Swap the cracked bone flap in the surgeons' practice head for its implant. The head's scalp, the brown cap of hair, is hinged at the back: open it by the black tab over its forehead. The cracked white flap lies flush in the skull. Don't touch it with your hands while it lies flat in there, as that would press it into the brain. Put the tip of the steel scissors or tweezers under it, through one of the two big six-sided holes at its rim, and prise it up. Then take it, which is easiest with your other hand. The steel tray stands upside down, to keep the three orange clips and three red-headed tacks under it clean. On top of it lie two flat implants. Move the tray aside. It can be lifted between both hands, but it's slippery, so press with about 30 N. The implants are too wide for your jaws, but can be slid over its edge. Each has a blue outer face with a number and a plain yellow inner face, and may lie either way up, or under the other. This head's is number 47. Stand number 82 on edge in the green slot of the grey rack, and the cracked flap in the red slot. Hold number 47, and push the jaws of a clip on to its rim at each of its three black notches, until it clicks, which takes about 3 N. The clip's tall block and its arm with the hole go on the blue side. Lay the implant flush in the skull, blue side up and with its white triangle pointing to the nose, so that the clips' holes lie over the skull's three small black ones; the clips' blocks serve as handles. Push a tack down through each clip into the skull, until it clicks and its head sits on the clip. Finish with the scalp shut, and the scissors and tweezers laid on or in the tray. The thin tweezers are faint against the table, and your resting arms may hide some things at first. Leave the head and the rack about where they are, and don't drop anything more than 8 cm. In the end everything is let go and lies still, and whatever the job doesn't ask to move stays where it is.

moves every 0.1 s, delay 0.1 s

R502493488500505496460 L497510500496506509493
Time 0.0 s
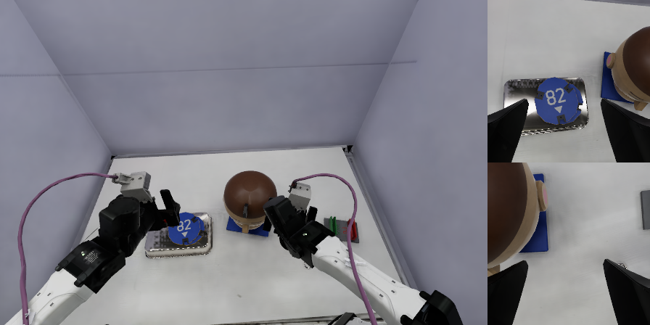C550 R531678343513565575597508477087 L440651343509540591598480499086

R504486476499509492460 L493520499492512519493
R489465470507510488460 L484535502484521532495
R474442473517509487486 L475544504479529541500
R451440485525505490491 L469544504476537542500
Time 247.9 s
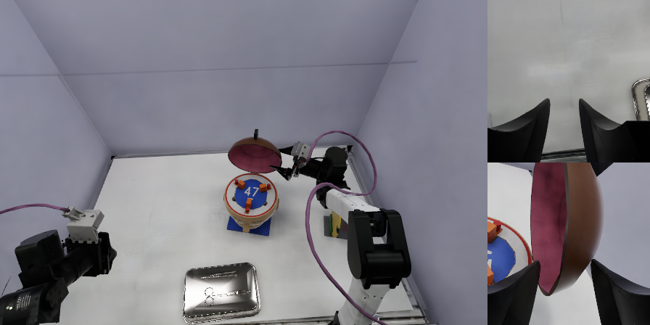C550 R523655389409497542538452579058 L405664314503564577600500495035

R480507466531495479500
R480510468531496480500
R481512470531498480500
R482513472531499481500
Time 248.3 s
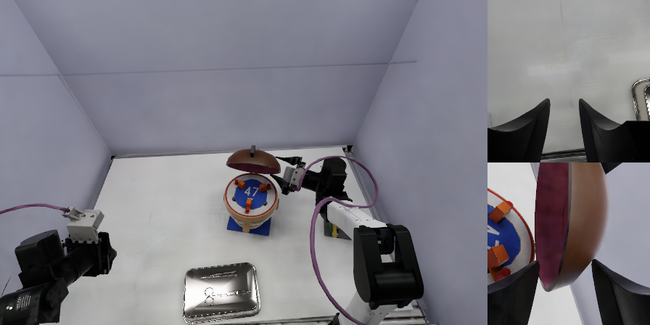C550 R522657380410503543526424559060 L405664314503564577600500495035

R482516474527500483500
R484517477525501485500
R491511484523503488500
R496501490523504491500
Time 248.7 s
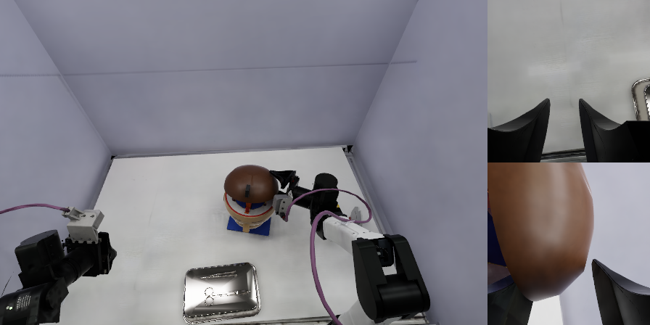C550 R517666372410509544512410542060 L405664314503564577600500495035

R496491493524503492500
R496488493525503493500
R496493491519501495500
R496498488513500497500
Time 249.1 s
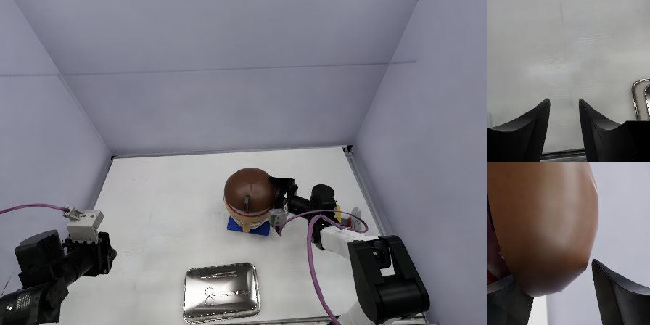C550 R518669370413509549505404526060 L405664314503564577600500495035

R499499488508499499500
R503499489504498500500
R505499489
R506499488
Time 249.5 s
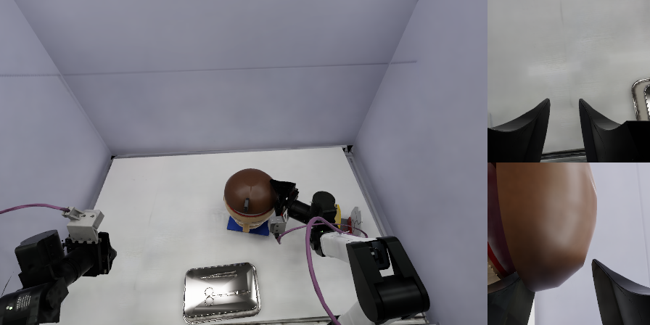C550 R519670368414507551502401517060 L405664314503564577600500495035

R508500488
R508500487500497501500
R510499485499496501500
R511498482498495501500
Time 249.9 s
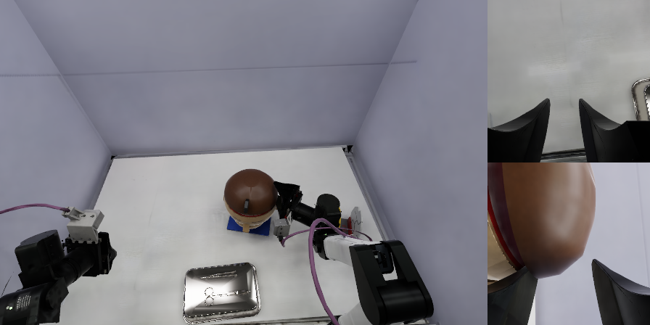C550 R522670366415507552502401517060 L405664314503564577600500495035

R516495482499497501500
R518491482
R511490486502497501500
R503494489500496501500
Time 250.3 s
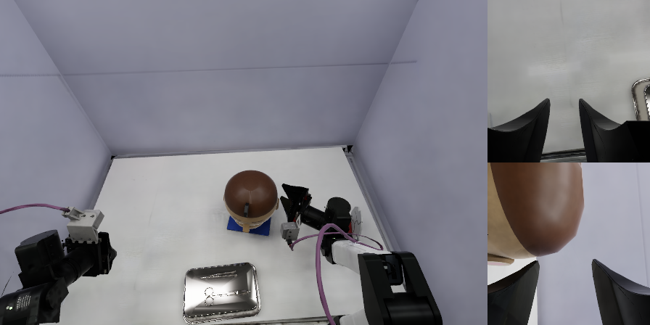C550 R529669363416507554503401516060 L405664314503564577600500495035

R495502491498495501500
R494504492497495502500
R494504493498496502500
R495503493498496502500
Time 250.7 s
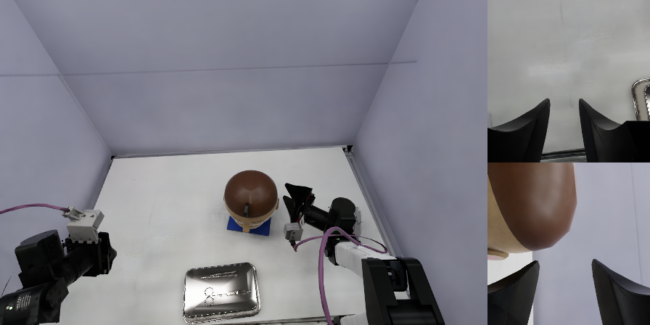C550 R530667362415506553502401515060 L405664314503564577600500495035

R496502495499497501500
R497499497499497501500
R498499499
hold
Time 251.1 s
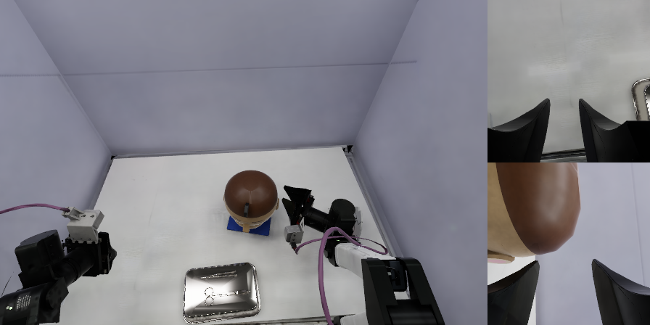C550 R529668360414506550502401517060 L405664314503564577600500495035

hold
hold
R501499502
R501499502
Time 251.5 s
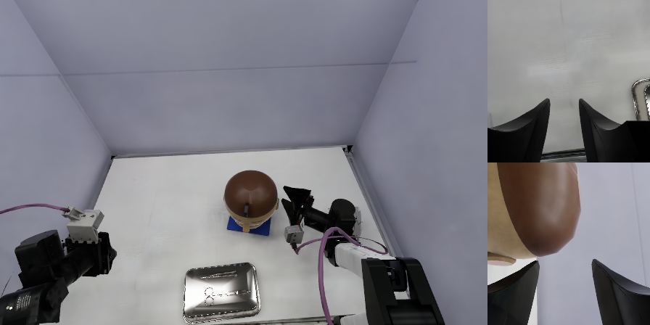C550 R529668360413506549503402517060 L405664314503564577600500495035

R501499502
R500499502
R500499502
R501499502
R503493502497500500500
R506487501494499500500
R510471503494499500500
R513456503497499500500
R513449503499499500500
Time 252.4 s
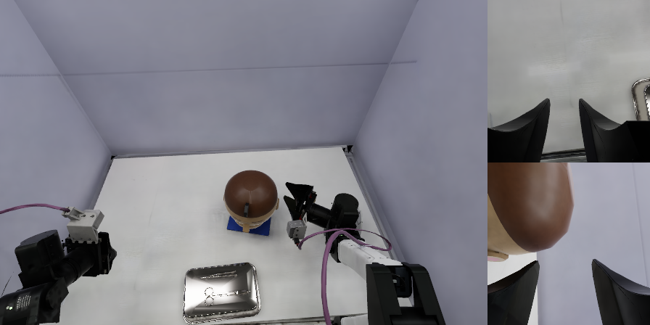C550 R530665361414508550503402521060 L405664314503564577600500495035

R513451503
R511462502499499500500
R509469502500499500500
R504484499
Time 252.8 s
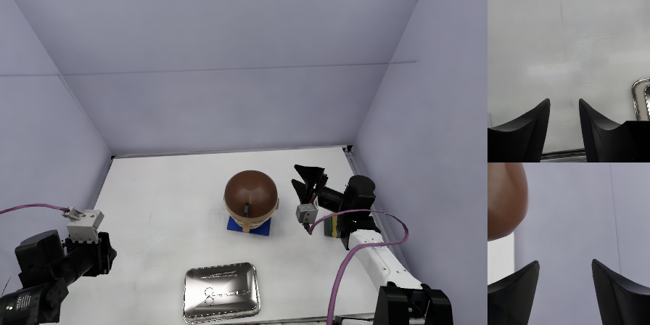C550 R535646365414505551504401516060 L405664314503564577600500495035

R501493497
R500497497
R500497497
R500496497
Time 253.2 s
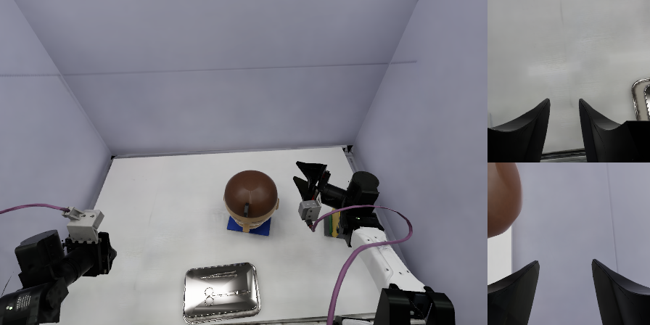C550 R536644365414505550504402517060 L405664314503564577600500495035

R500496497
R500495497
R500495498
R500496499
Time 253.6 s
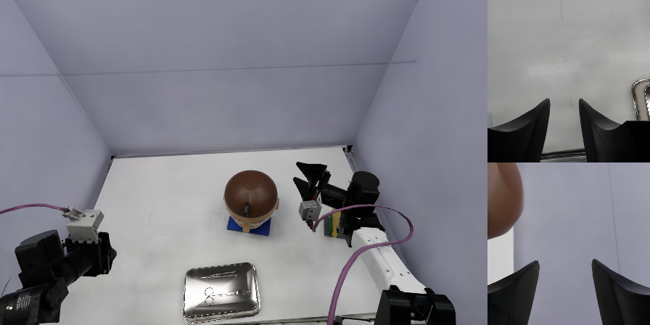C550 R536644364414506550504402518060 L405664314503564577600500495035

hold
hold
hold
hold
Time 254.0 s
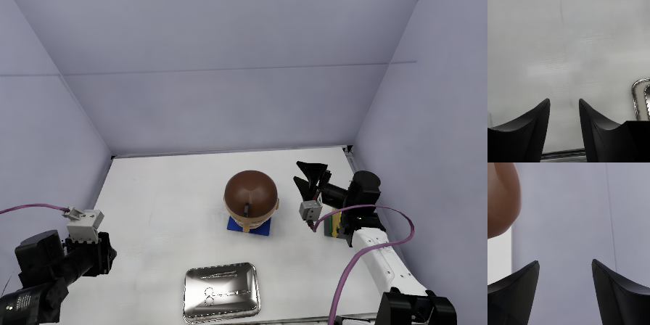C550 R536643364413505550504402517060 L405664314503564577600500495035

hold
hold
hold
hold
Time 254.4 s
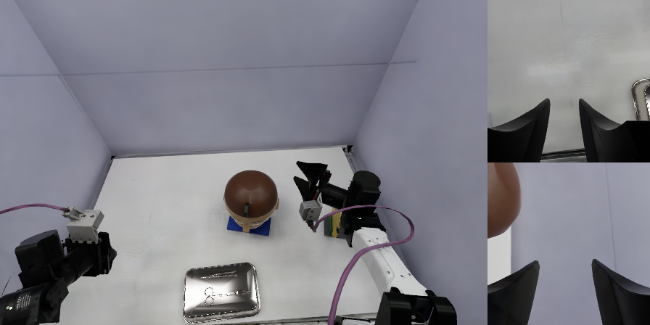C550 R536643364413505550504402517060 L405664314503564577600500495035

hold
hold
hold
hold
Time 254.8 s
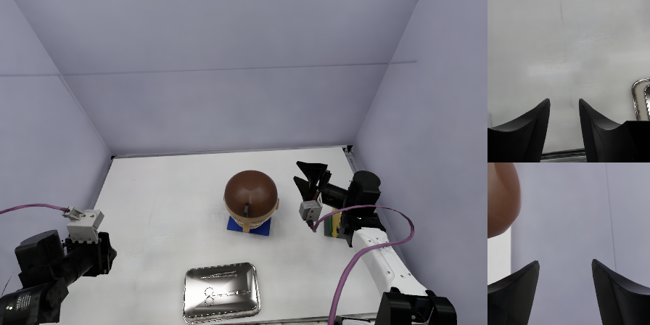C550 R536643364413505550504402517060 L405664314503564577600500495035

hold
hold
hold
hold
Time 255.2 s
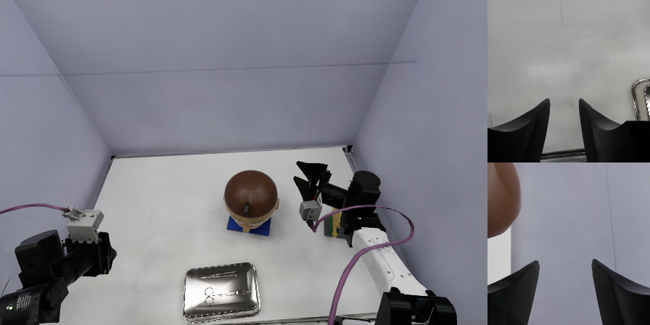C550 R536643364413505550504402517060 L405664314503564577600500495035

done
